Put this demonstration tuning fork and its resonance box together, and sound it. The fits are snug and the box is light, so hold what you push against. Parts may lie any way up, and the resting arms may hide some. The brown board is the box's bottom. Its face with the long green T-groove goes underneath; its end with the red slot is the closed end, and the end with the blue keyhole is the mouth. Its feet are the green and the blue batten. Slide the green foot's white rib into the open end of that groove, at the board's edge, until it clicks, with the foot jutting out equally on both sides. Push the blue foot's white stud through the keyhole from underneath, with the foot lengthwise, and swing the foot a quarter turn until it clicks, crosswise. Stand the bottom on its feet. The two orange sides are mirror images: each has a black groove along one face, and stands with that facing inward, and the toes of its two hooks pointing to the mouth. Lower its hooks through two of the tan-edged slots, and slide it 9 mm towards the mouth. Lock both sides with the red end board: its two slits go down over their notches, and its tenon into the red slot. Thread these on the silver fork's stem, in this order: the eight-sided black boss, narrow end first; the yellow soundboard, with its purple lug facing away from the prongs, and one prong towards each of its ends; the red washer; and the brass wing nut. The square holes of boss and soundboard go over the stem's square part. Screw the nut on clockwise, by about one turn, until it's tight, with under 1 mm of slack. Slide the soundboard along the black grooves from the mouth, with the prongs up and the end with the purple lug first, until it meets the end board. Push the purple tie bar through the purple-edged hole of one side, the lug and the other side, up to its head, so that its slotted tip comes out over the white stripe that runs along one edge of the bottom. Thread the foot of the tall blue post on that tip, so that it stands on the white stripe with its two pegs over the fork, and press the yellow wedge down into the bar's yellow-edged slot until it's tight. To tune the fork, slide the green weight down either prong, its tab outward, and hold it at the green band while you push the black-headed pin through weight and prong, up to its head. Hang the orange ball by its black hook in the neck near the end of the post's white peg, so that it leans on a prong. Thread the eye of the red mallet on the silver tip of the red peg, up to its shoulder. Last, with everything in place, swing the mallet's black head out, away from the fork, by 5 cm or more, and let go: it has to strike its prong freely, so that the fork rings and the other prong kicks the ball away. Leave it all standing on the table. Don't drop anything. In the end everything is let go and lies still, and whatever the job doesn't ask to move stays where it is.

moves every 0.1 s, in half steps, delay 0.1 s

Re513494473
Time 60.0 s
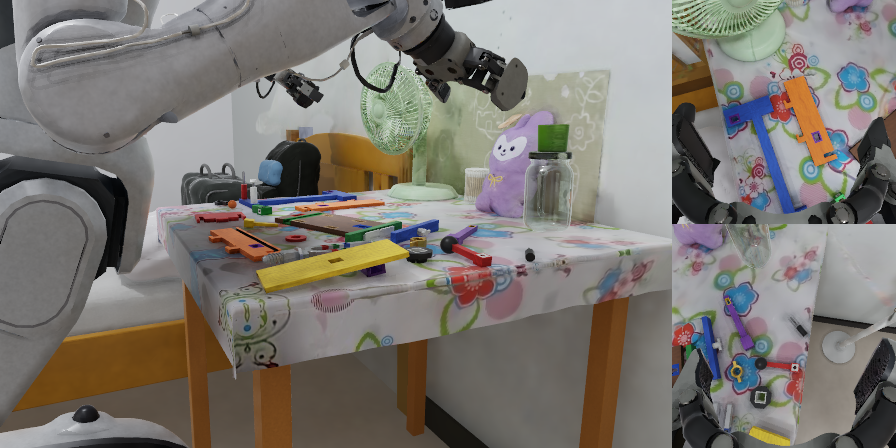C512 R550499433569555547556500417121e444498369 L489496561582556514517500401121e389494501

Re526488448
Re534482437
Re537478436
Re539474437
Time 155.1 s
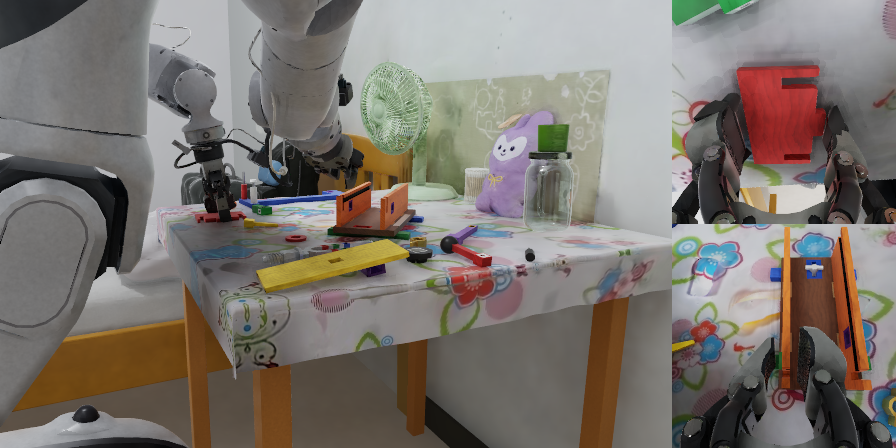C512 R502528477526549583595500470018e492470350 L440554513518598507534501406065e367461546

L514452496496504495490
R500500500 L529438494492506491490
L556442486481508480490e483486502
L579452476473510471490e482498492
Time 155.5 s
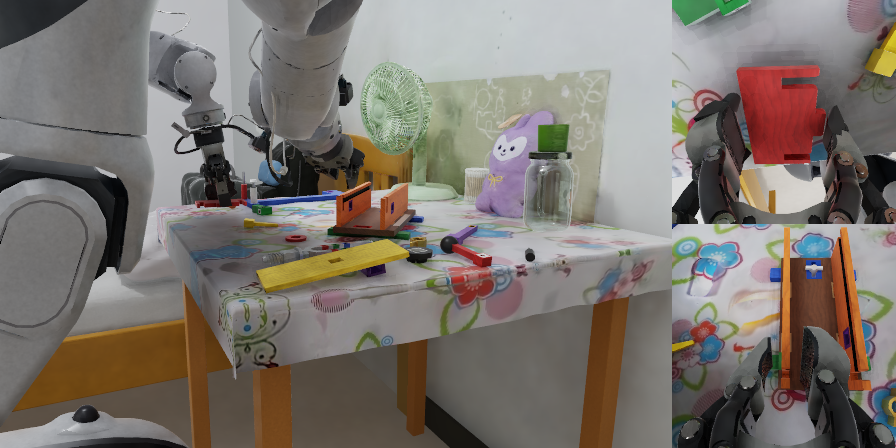C512 R502528477526549583595500470024e492470351 L441547511519598503532496405065e366457549

L599450469464504463490
L614444462455502458490
R496492495506504506500 L624442465453492457490
R494482490512508511500 L624444465452484459490
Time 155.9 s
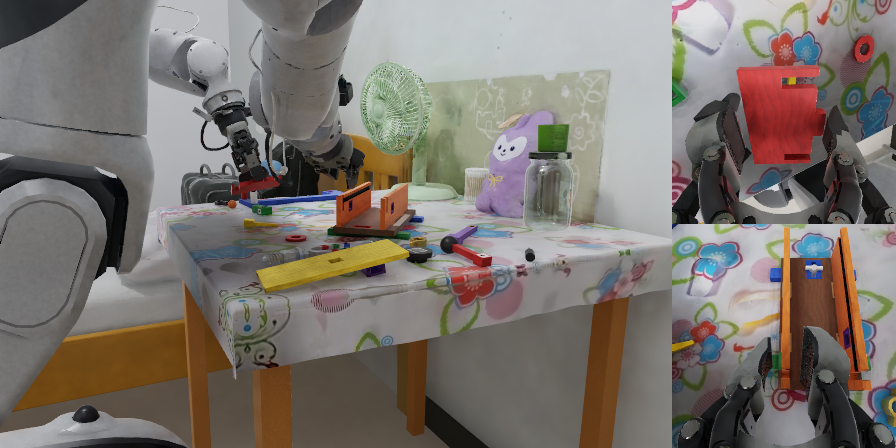C512 R502528477526548583595501470024e492470350 L464534502546584471520458411065e364459545

R487462471524516523500 L624442461452474463490
R480446458537522533500 L624442461453466466490e517590422
R479448453538524534500 L623440460458458469490e524592407
R480452454535524532500 L614444462460452477490
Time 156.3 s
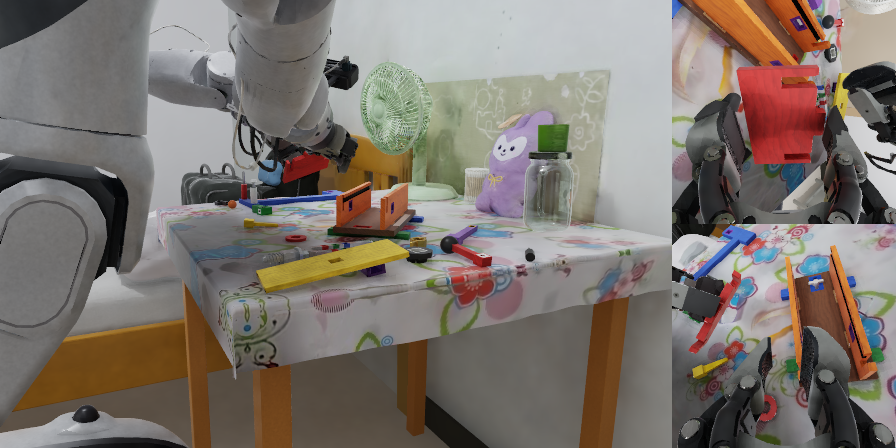C512 R499519472530535589589524461024e487469342 L489523493572556459520427435064e367474534

R489472482522516522500 L592454465471460483490
R499494509511508513500 L572462472479466488490
R507498520508504507500 L541476485488478493490
R503502518 L521486491493490496490
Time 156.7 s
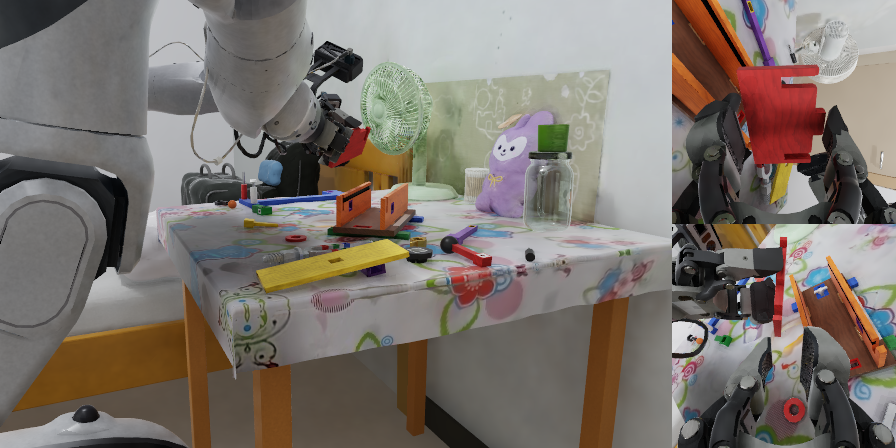C512 R498514469534527590580541457024e482469338 L506515487587540472527413458064e373486518

R501502510 L509496501
R500500504 L503496502
L501496503
L502496504
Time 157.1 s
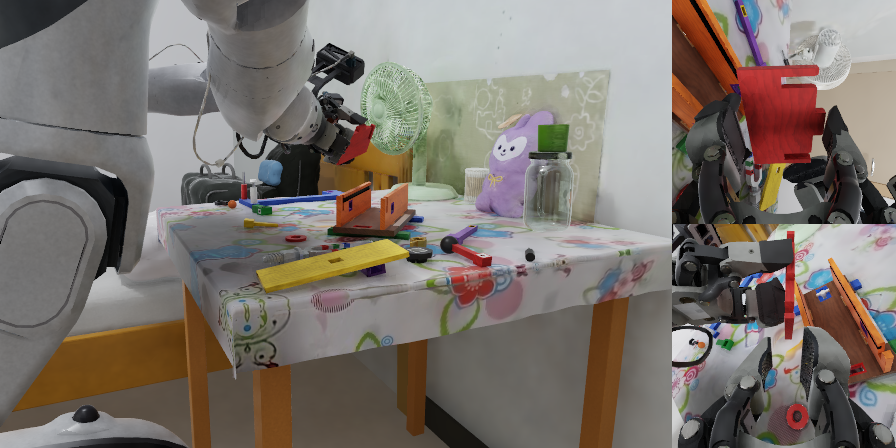C512 R499514471534526590580542457024e482471339 L508514486588539474527412460064e374488515

L503496502
L502496501
L501496503
L501496503
L501496503
L501496503
L502496504
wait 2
R505504515
R512510528498500503500
R516512540
R519510543499500502500
R512506530
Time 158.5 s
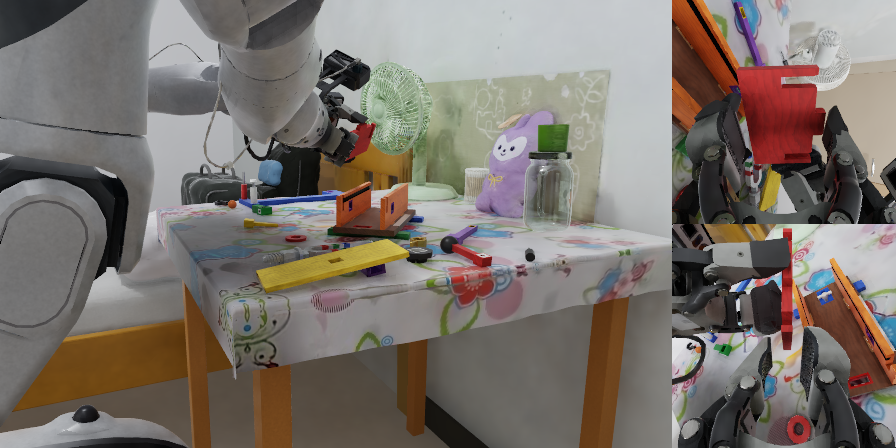C512 R501516477534528590579544457024e483474344 L508514486588539474527412460064e374488515

R508500518
R504502509500500500476
R502502504500500500476
R502500501500500500488
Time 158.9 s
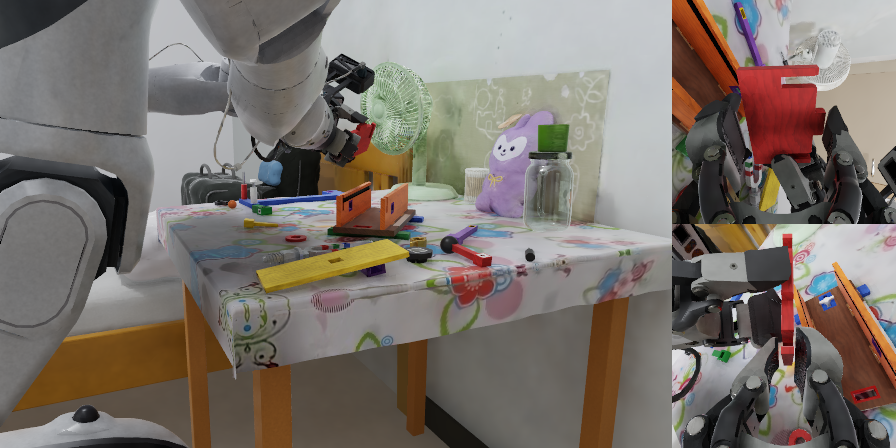C512 R502517480534528590579544457012e484476347 L508514487588539474527412460064e374488515

R500500500500500500493
R500500500500500500493
R500498500500500500493
L500500500500500500514
L500500500500500500511
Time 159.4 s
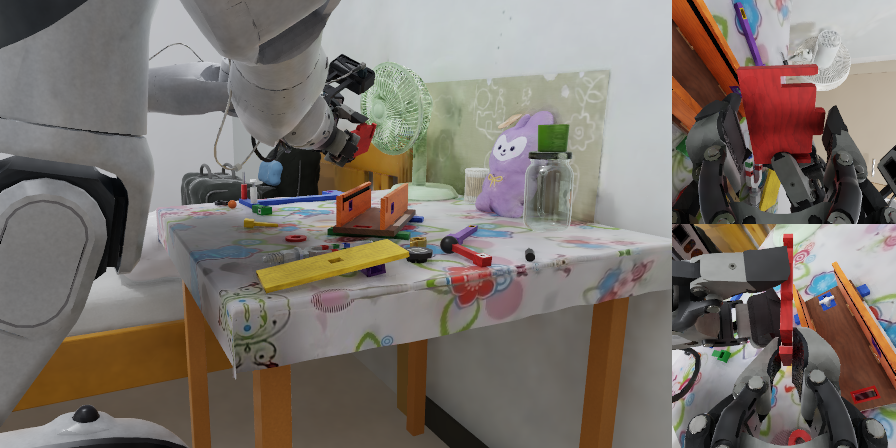C512 R502517480534528590578544457008e484476347 L508514487588539474527412460064e374488515

L500500500500500500508
L498500499
hold
hold
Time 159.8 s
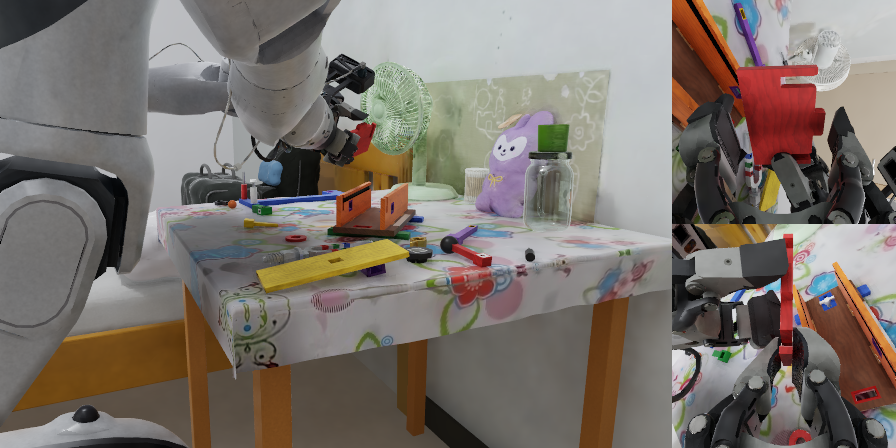C512 R502517480534528590578544457008e484476347 L508513487588539474527412460074e374488515

R500500500504502505493
R501498498507502511493
R501496498520506525493 L478494506
R502492497529512538493 L461484512498500499500
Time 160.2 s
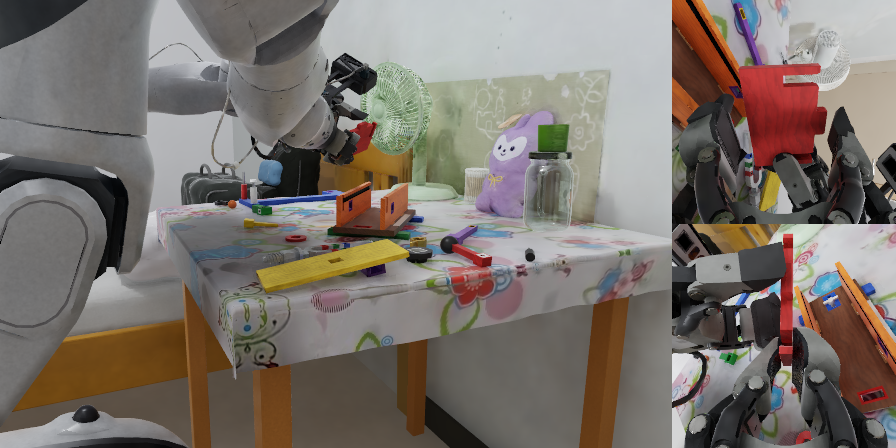C512 R502516480533525591575552459008e483477347 L508513487588539474527412460074e373487515

R500492496539516553493 L461480515487498490460
R498486496552518562493 L468482516475496483460
R500490493554520566493 L468490519471492479464
R499494495552518567493 L470492524472486477483
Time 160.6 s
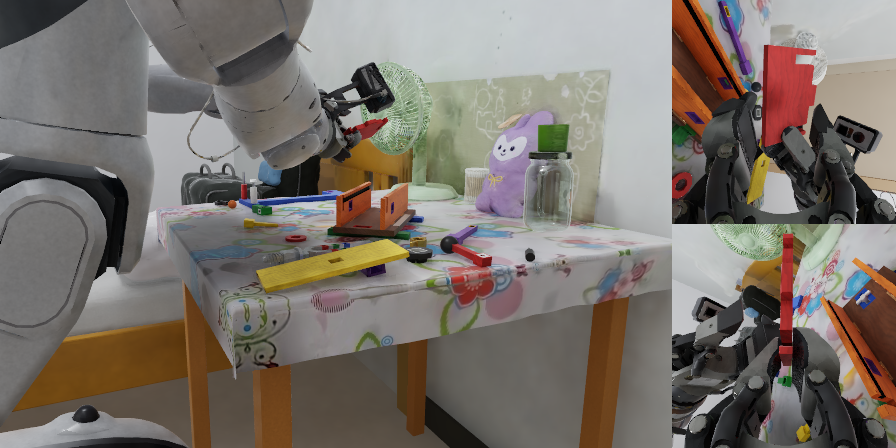C512 R503512480537508593543587476008e477480346 L501508489592526472517406471037e365484515

R498492496547516562493e471524513 L493502512480488486493
R499490497545516558493e475520516 L518506501490494494500
R496494500533512542493 L524500495495498497500
R496498500522508529493 L516500496e513512485
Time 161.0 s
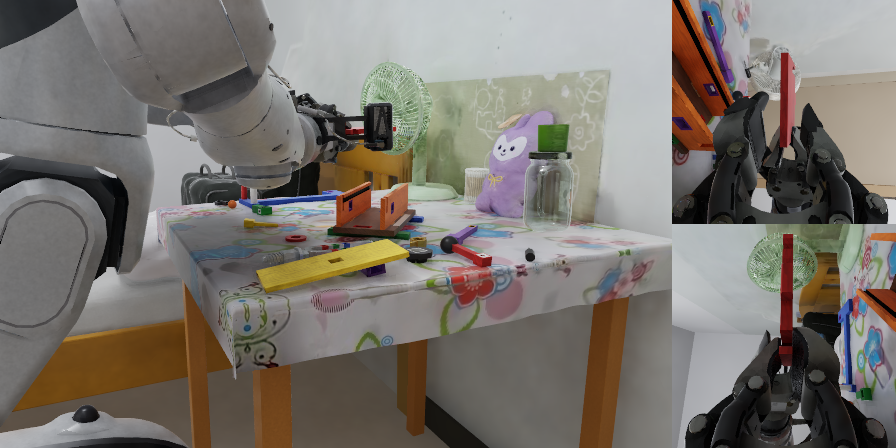C512 R503510479546495589503600504008e471485348 L500507492596514475510402483025e361485510

R498500499512504516493 L507500495e505506487
R497502501504502505493
hold
hold
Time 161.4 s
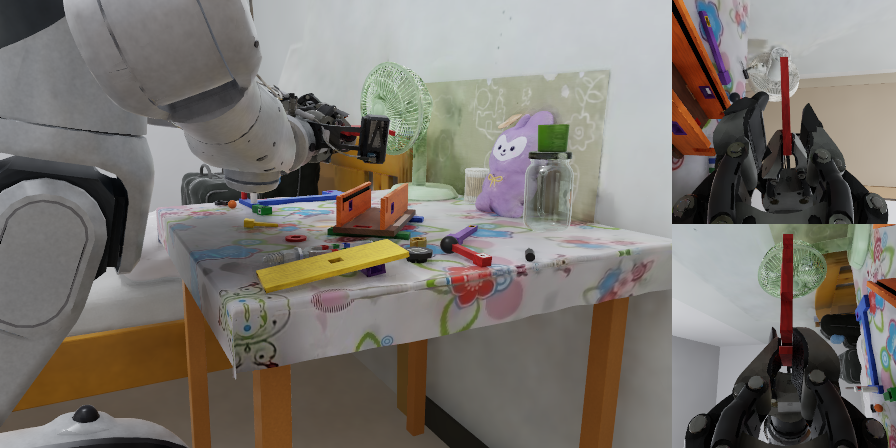C512 R503509479550492586490598515008e468487350 L502507491596514475510402484025e363486508

hold
hold
L517502498498498499500
L533506496497496501500
L543506490
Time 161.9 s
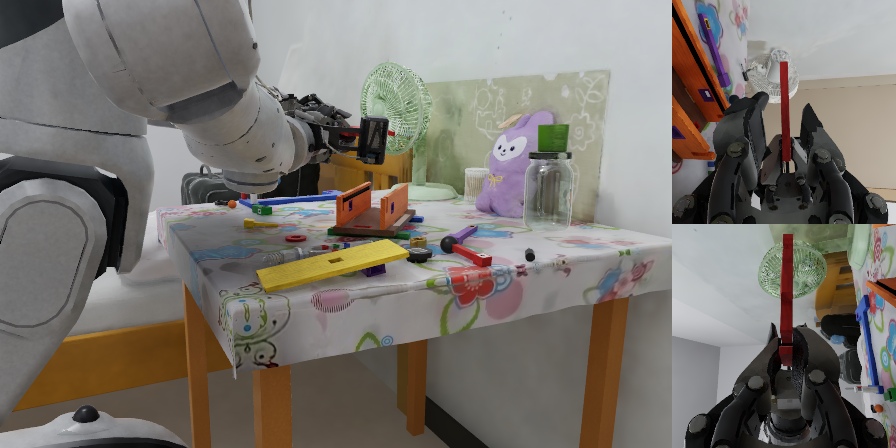C512 R503509479550492586490598515008e468487350 L503507491596513476510402484025e364487508

L546504488497498501500
L536502491
L520502493
L506502497500500500476
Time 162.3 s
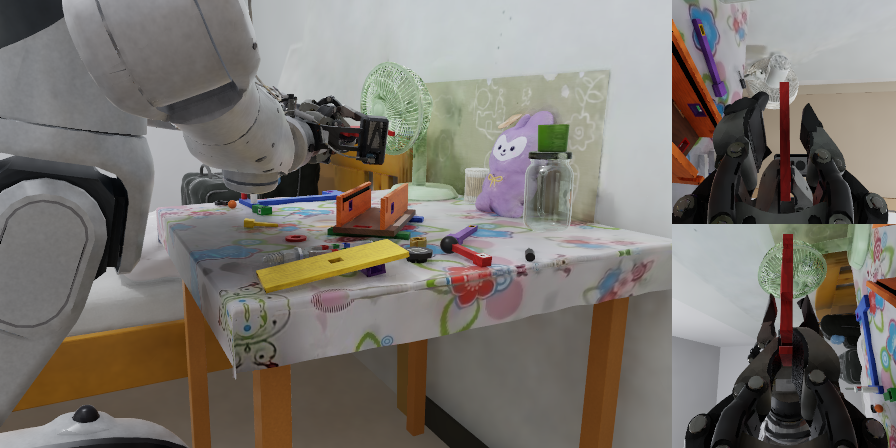C512 R502509479550492586490598515008e468487350 L511508489596514477511402486025e372490505

L501502498500500500476
L501500498498500499488
L501500498498500499493
L499500497500500500493
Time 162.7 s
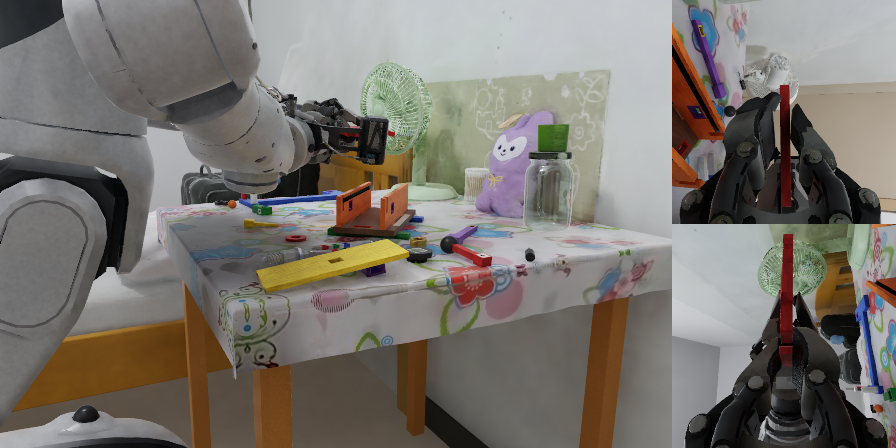C512 R502510479550492586490598515008e468487350 L512509489597514478511402486008e372490505

L499500497500500500493
hold
R500500500500500500514
R500500500500500500511
R498500499500500500508
hold
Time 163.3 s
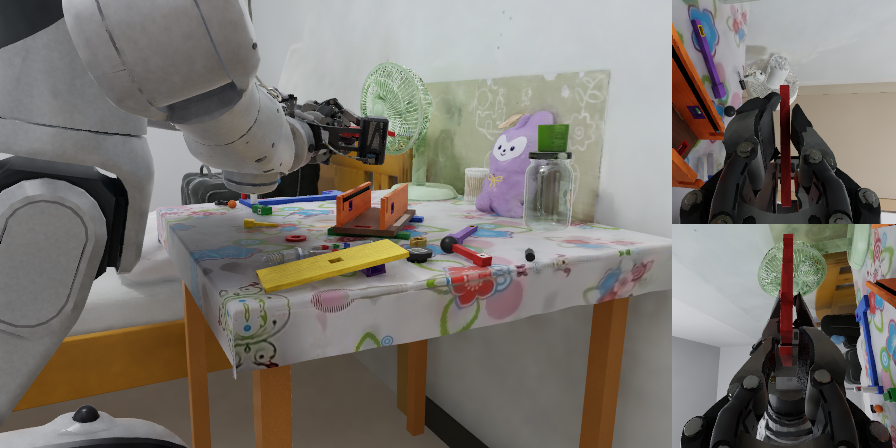C512 R503510479550492586490598515018e468487349 L512509489597514478511402486008e373490505

R485502478
R475504455
R476516445491490495500
R484522444486482488500 L501500498502502501493
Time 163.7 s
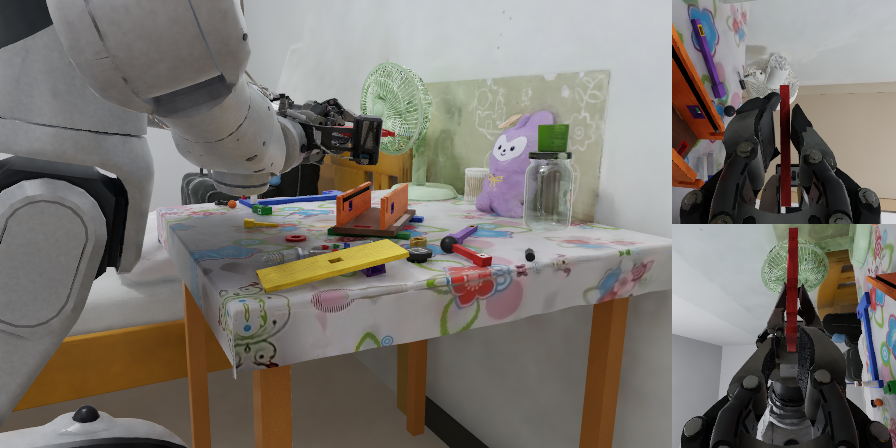C512 R499509474549492587491598515018e468484345 L512509489597513478511402486008e373490505

R510530450475470479500 L501504491517510503493
R527538460464460475500 L503504483530516504493
R554542455451454485500 L506504473549524503493
R561550447440452500500 L505508464562532504493
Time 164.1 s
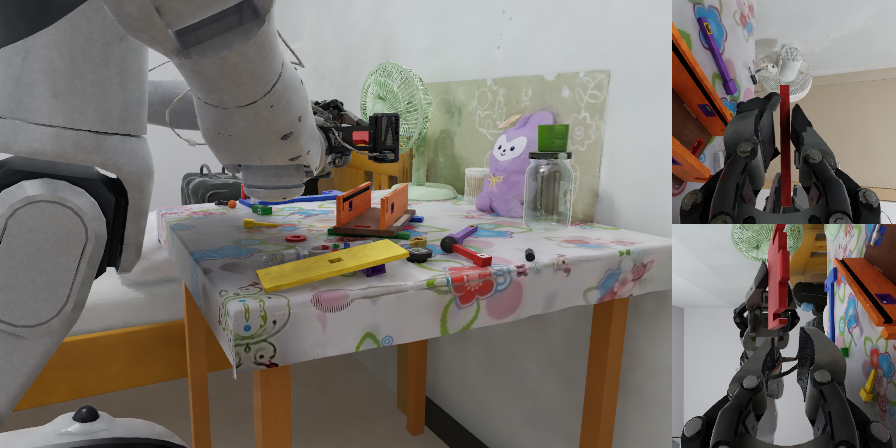C512 R499515466530501595501600499018e474475337 L512510487595518474512404475008e373490508

R566542446451458525500 L507508460573538505493
R568536449461468544500 L507510456578540506493
R560530461477478547500 L510506455579542504493e570482554
R552518474492488542500 L508508454580542505493
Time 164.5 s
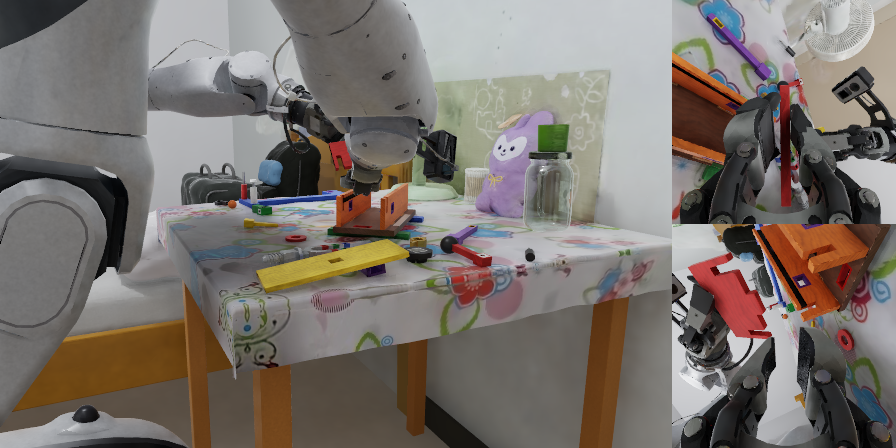C512 R508527455489539591485590460018e485463335 L513514478583542465501436424008e385486523

R529514487497496529500 L509506457578540506493
R519508495498500515500 L510504455573540505493
R505504499499498506500 L511504465561532503493
R504500500 L510506471547524502493
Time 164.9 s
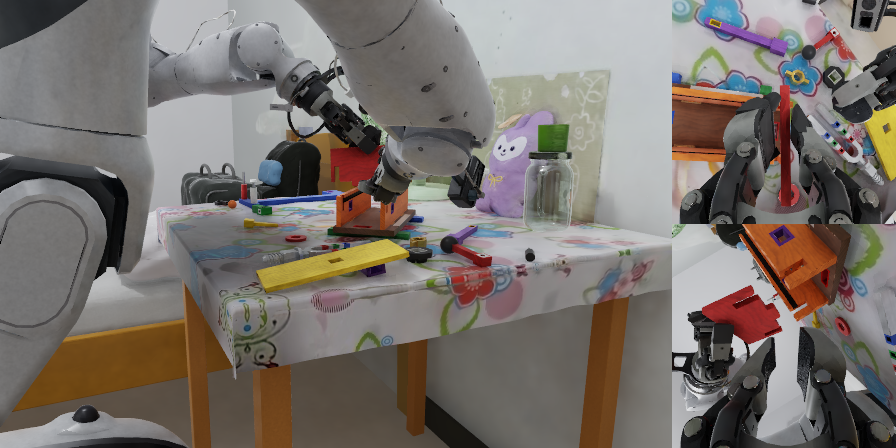C512 R513530452479538590471585457018e488464339 L514517469572564472478484404008e401482530

L505522484529514503493
L505530491514508499493
L502528501506502501493e497508489
L500516500e494508490
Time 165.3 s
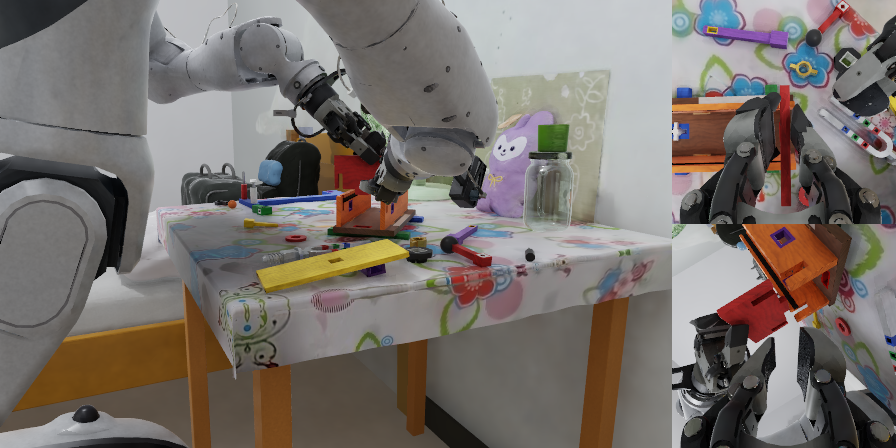C512 R514530452478538590471585456018e489465340 L515521466569569478468502405008e410480530

L502506501
L502504504
hold
hold
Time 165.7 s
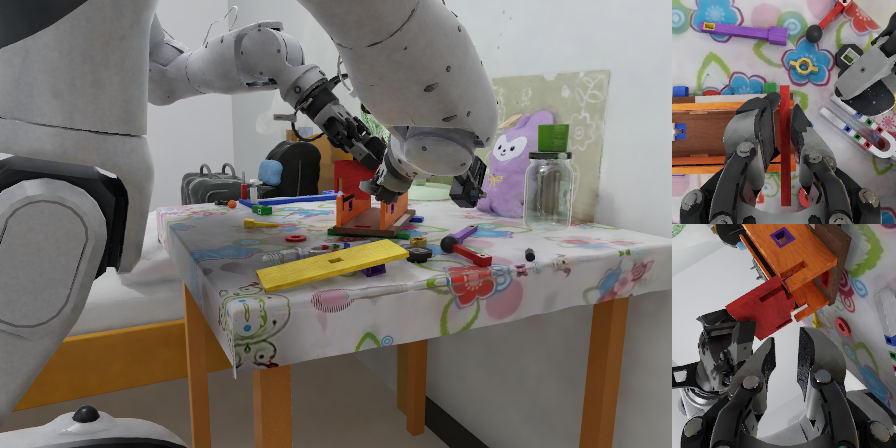C512 R514530452478538590471585456018e489465340 L515523466568570478468502405008e409481529

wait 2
L502502504498498499493
L501504505
L500508504499498502493
L498508503
L499508502
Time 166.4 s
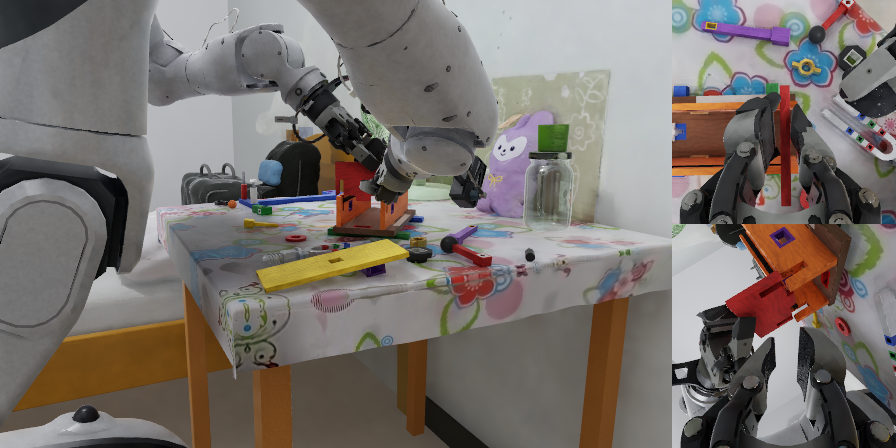C512 R514530452478538590471585456018e489465340 L515524467569569479469501405008e409481528

L500506500
L500506500
hold
hold
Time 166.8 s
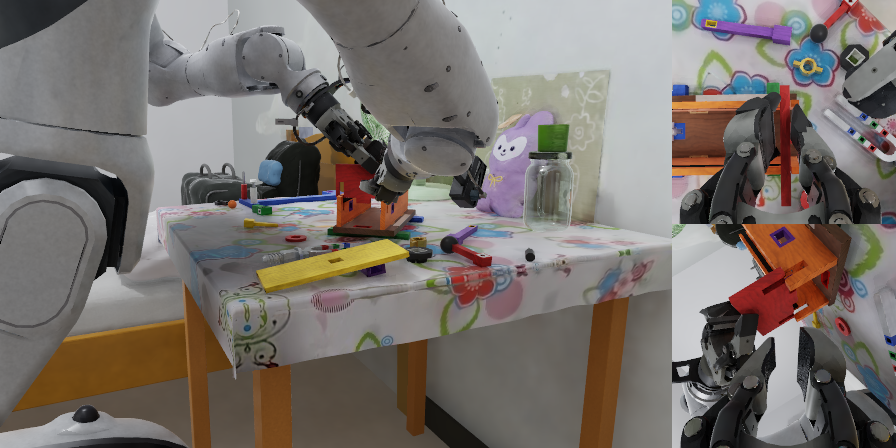C512 R514530452478538590471585456018e489465340 L515525467569570479470501405008e409481528

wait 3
L499504497
L499506497
L500506500
L500510500
L500514500
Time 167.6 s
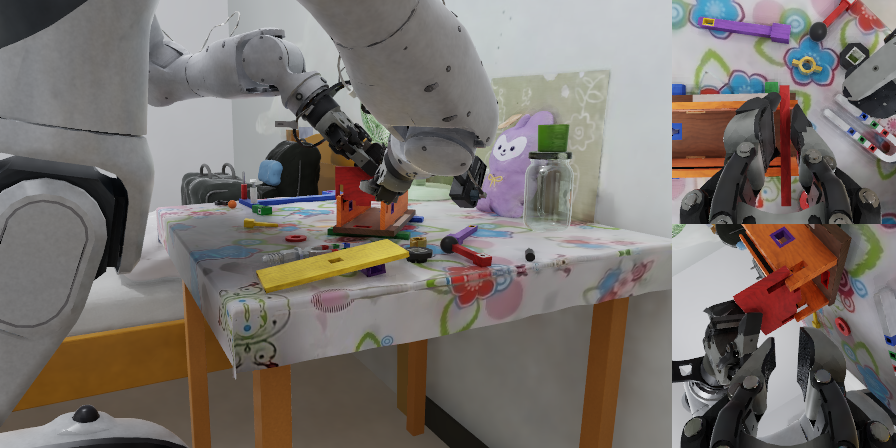C512 R514530452478538590471585456018e489465340 L515526467568570479470501405008e409482528

L499516502
L499514502
L500514500
L500514500
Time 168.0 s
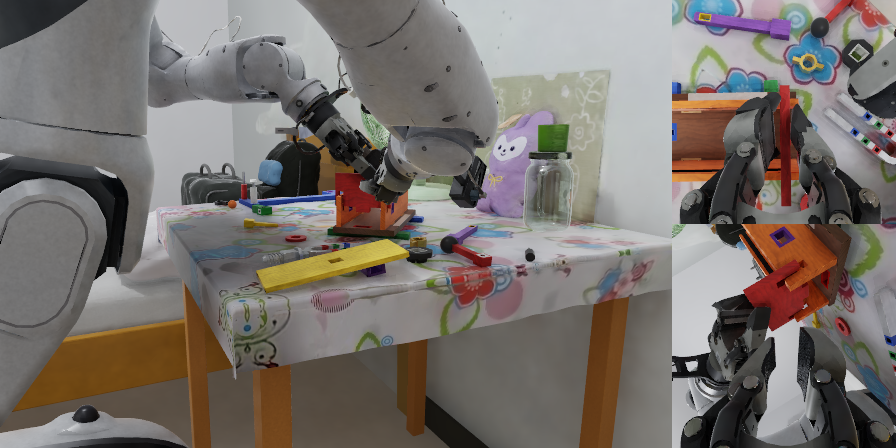C512 R514530452478538590471585456018e489465340 L515528467568570479470500405008e408482527

L501510503
L501506503
L499504502
L497502501
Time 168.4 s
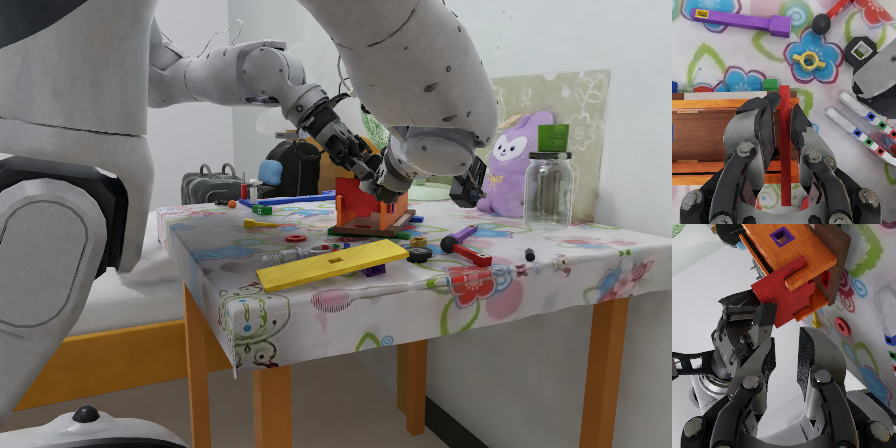C512 R514530452478538590471585456018e489465340 L515530467568570479470500405008e408482527

L497502501
hold
L499502502
L502500501
L503500502
L503500502
L504500500
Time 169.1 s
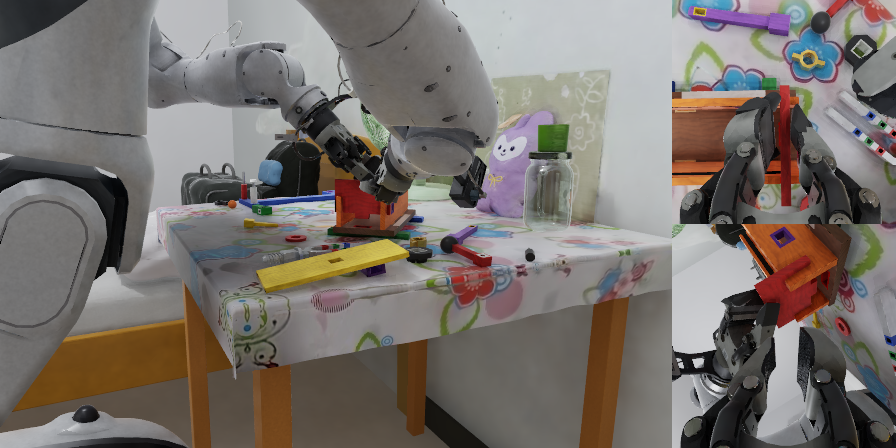C512 R514530452478538590471585456018e489465340 L515531467568570479470500405008e408483527

L504500500
L503500502
L501502503
hold
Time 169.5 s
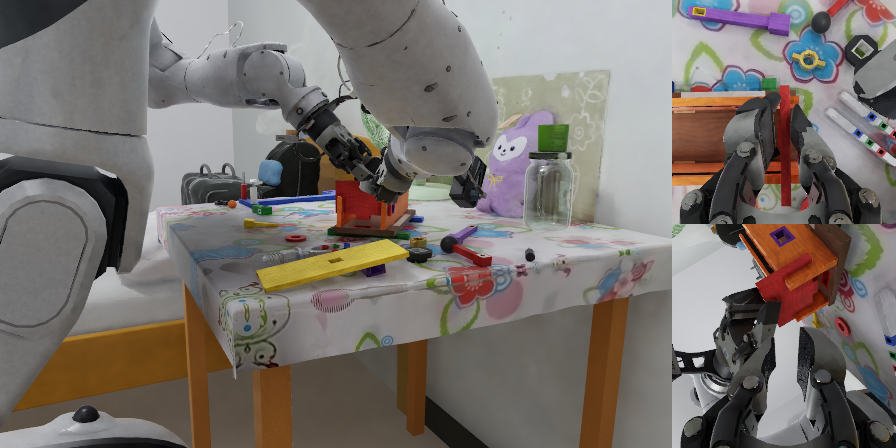C512 R514530452478538590471585456018e489465340 L515531467568570479470500405008e408483526

hold
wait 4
L499504502
L499508502
L499514502
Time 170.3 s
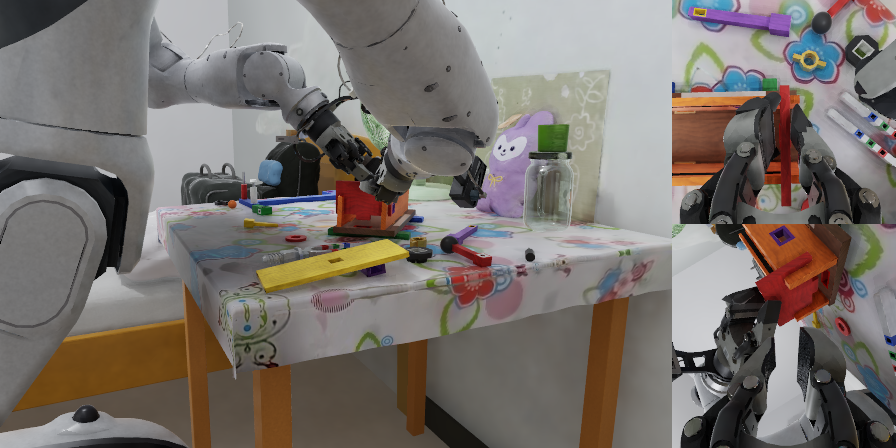C512 R514530452478538590471585456018e489465340 L515532467568570479470501405008e408483526

L500514500501498503493
L500516500
L501514498
L501514498
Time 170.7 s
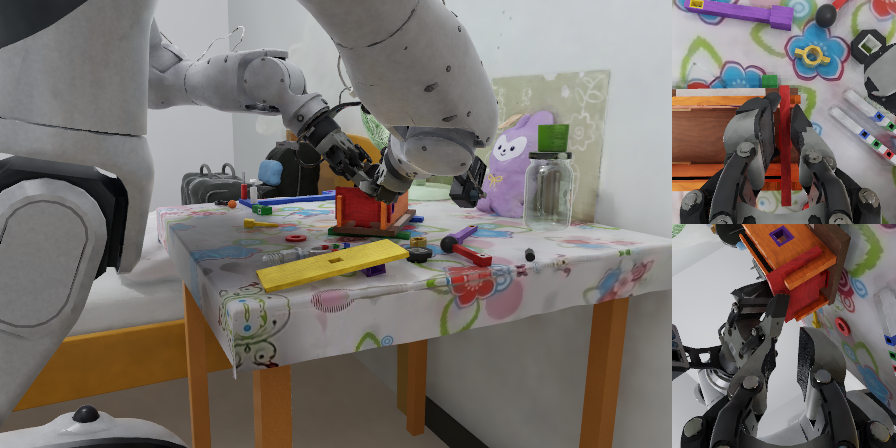C512 R514530452478538590471585456018e489465340 L515535467568570480470501404008e408483526

L501514498
L500512500
L500508500
L498506499
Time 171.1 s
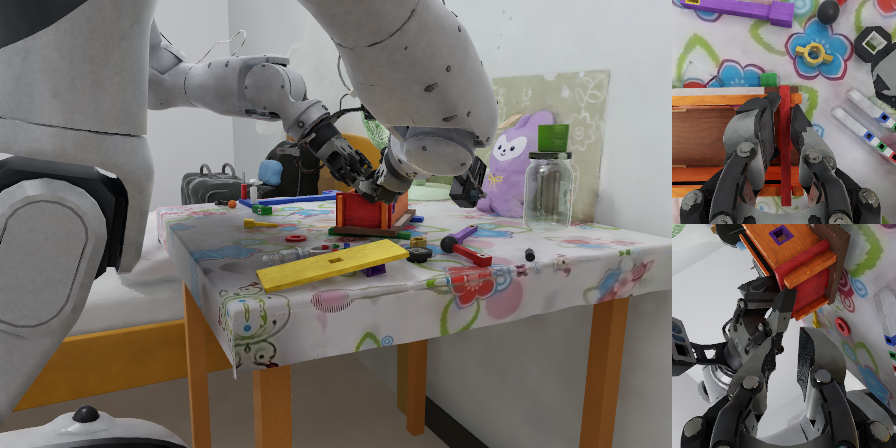C512 R514530452478538590471585456018e489465340 L515537467568570479470501404008e408483525

L498506499
L498506499
L498506499
L497506501
L497506501
L497504501
L497504501
L497506501
L497506501
L497504501
L497504501
L497506501
R503502499497496494522 L498506499500500500514
R505504499493492489522 L498506499500500500511
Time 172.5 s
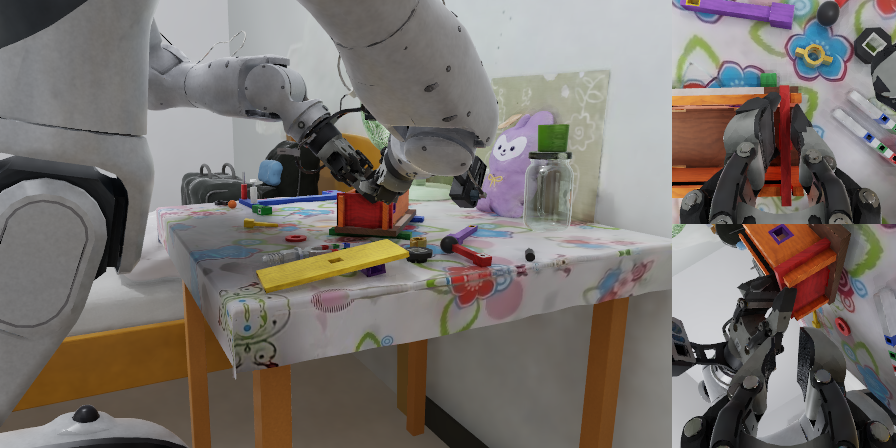C512 R514530452478539589472585456022e489464340 L516537467569570479470501404009e408484525

R513508501484482472514 L496504500499500502508
R517514503477474459500 L498498499
R525512505470466448500 L481480505
R528518504464460438500 L466462510
